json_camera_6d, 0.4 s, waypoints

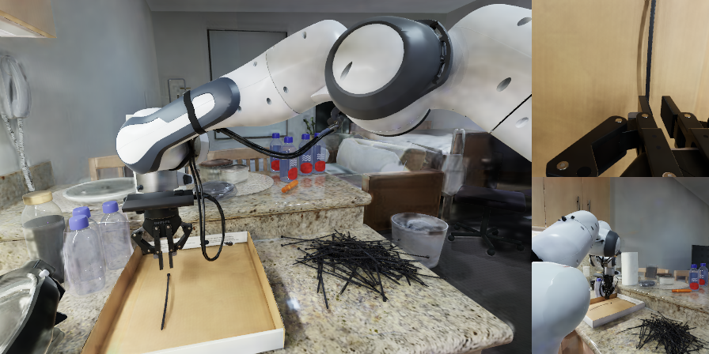R -234 201 643, 4 99 12, -95 8 -29, 17. Camera 408, -2 -97 -24
{"arm": {"position": [-0.234, 0.201, 0.643], "rotation": [0.295, 0.100, -0.950, -0.954, 0.077, -0.289], "gripper": 0.017}}

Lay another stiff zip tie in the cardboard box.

{"arm": {"position": [-0.118, 0.142, 0.649], "rotation": [0.397, 0.122, -0.910, -0.916, 0.110, -0.386], "gripper": 0.017}}
